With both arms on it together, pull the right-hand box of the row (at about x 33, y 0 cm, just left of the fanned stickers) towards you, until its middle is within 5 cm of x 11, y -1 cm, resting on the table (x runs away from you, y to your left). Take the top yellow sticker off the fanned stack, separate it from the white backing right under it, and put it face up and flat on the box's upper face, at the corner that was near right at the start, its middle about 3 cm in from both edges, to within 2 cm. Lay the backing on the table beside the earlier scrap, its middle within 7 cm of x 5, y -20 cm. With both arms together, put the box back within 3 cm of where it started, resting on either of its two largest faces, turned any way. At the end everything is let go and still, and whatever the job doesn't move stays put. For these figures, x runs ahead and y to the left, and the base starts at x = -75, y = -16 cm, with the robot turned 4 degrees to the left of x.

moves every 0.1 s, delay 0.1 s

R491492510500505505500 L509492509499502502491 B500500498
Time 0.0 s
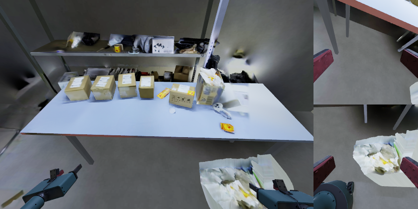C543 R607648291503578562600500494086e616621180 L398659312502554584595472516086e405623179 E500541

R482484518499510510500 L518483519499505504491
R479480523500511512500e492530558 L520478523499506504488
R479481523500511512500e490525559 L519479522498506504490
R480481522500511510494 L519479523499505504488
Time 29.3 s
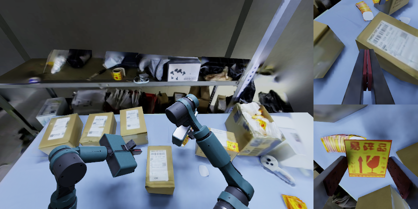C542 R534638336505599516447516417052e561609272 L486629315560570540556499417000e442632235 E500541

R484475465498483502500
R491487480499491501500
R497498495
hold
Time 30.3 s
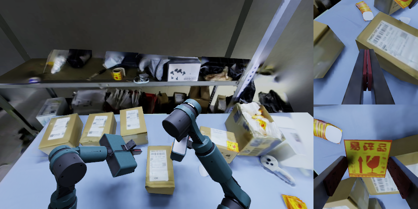C542 R524632315498599510473509404052e557611265 L486629315560570540556499417000e442632235 E500541

R475509429492478500500e499513476
R485506451495485500500e499508483
R495503481498495500500e500503493
R500501497
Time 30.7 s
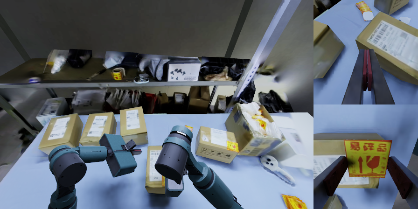C542 R515635290497600500498500400052e556615257 L486629315560570540556499417000e442632235 E500541

hold
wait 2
R497506500
R495511501500499500500
R496512501
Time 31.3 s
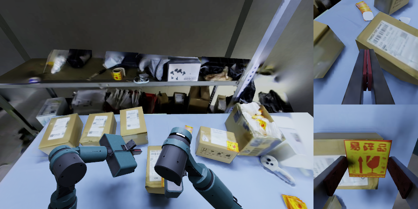C542 R514638291497600500498500400052e557616256 L486629315560570540556499417000e442632235 E500541

R498508500
R500505500
R500503500500499500515
R500501500500499500515
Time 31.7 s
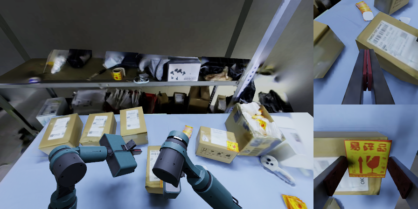C542 R513640291497600500499500400061e558617255 L486629315560570540556499417000e442632235 E500541

R500500500500500500505
hold
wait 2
R500494500
R500488500
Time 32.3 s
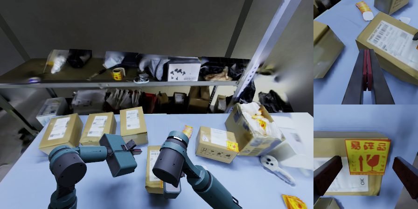C542 R514640291497600499499499400066e559617256 L486629315560570540556499417000e442632235 E500541

R514481508506500501500
R528476516512500503500
R532475518513500503500
R532475518513500502500
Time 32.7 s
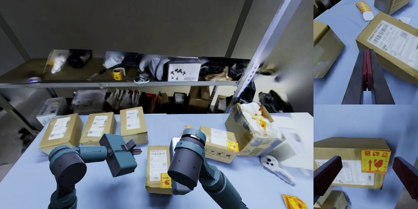C542 R521632295494599510499510401066e561618258 L486629315560570540556499417000e442632235 E500541

R532475518514500502500
R532475519514500503500
R518486511508500502500
R504497502
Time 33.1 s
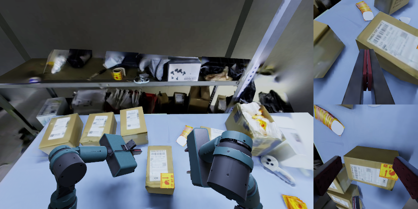C542 R535621303491595530498530405066e569619264 L486629315560570540556499417000e442632235 E500541

R500500500
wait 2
R499501503e499500500
R496503512500502501500e499499501
R494506525500504502500e498498502
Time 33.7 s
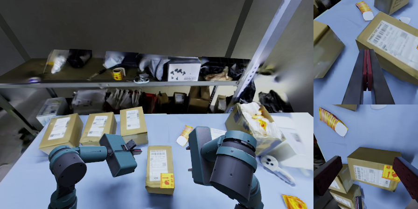C542 R534621304491595531498531405066e569619265 L486629315560570540556499417000e442632235 E500541

R493510536500504502500e496498502
R494514544500505501500e495497502
R497519550501505501500e495497502
R501525553501505500500e495497501
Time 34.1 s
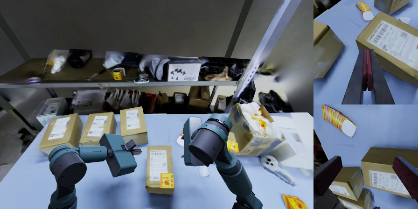C542 R532628324490594532490531405066e568618265 L486629315560570540556499417000e442632235 E500541

R505532552501503497500e494497502
R508536549501501496500e494497501
R509538543501500496500e494497501
R508539535500498495500e494497501
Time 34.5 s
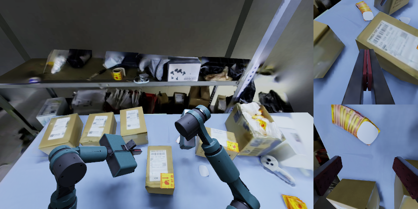C542 R535641343495594534489533406066e566617265 L486629315560570540556499417000e442632235 E500541

R507537527500496495500e494497501
R505532519500496496500e496498500
R503525512500497497500e497498500
R502514507500498498500e498499500
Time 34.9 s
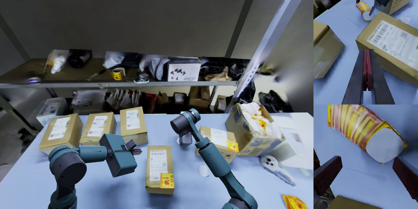C542 R538656354500594534496534406066e564616266 L486629315560570540556499417000e442632235 E500541

R500504502e499499501
hold
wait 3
R500502500
R500503500
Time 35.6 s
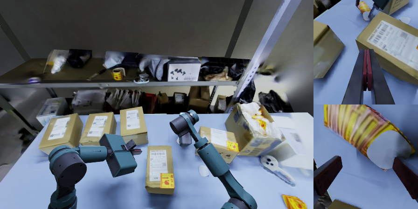C542 R538659355501594534497534406066e563616266 L486629315560570540556499417000e442632235 E500541

R500502500
R500502500
R500503500
R500503500
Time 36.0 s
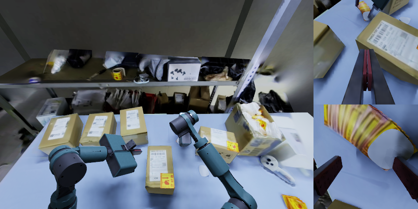C542 R538659355500594534498534406066e563616266 L486629315560570540556499417000e442632235 E500541

R500503500
R500503500
R500503500
R500503500
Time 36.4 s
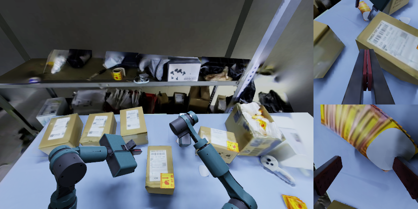C542 R537660355500594534498534406066e563616265 L486629315560570540556499417000e442632235 E500541

R500502500
R500502500
R500503500
R500503500
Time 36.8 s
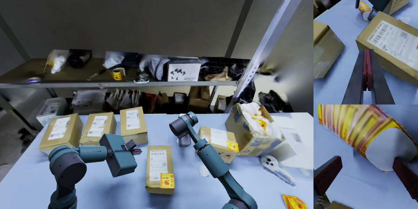C542 R537661355500594534498534406066e563616265 L486629315560570540556499417000e442632235 E500541

R500500500
R500500500
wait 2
R497501495
R494502490
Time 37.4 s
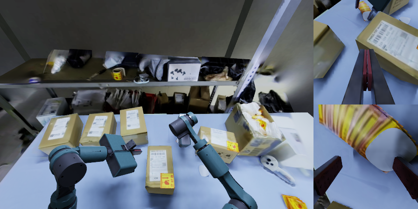C542 R537661355501594535498535406066e563616264 L486629315560570540556499417000e442632235 E500541

R493503488
R493502488
R494502487
R495502487
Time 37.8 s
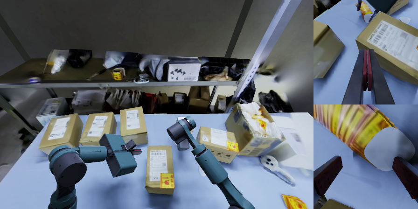C542 R535662351501594535498535406066e562618261 L486629315560570540556499417000e442632235 E500541

R498502486
R500501486
R501501486
R501501485
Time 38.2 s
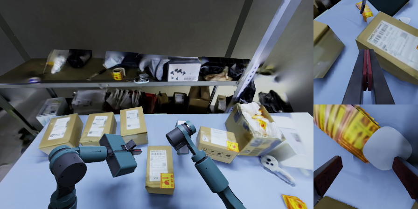C542 R534662345501594535498535406066e561620256 L486629315560570540556499417000e442632235 E500541

R502501485
R502501486
R502501486
R502501486
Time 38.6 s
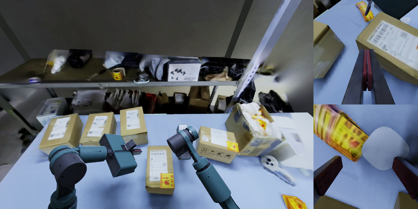C542 R535662339500594535498535406066e560622250 L486629315560570540556499417000e442632235 E500541

R502501486
R502501486
R503501486
R503501486
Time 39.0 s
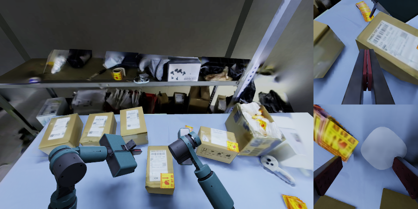C542 R535662333500594535498535406066e560624244 L486629315560570540556499417000e442632235 E500541

R503501486
R503501486
R503501486
R503501486
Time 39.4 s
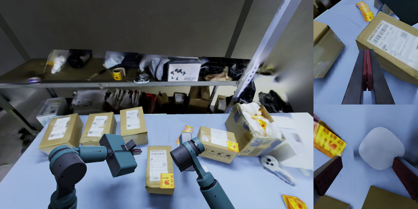C542 R536662328500594535498535406066e560625239 L486629315560570540556499417000e442632235 E500541

R503501486
R503501486
R503501486
R504500486
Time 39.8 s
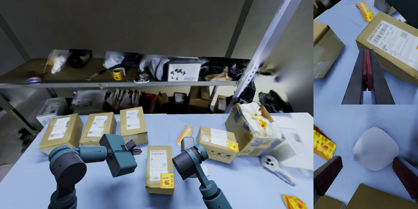C542 R538662321500594535498535406065e560626233 L486629315560570540556499417000e442632235 E500541

R504500486
R503501486
R503501486
R503501486
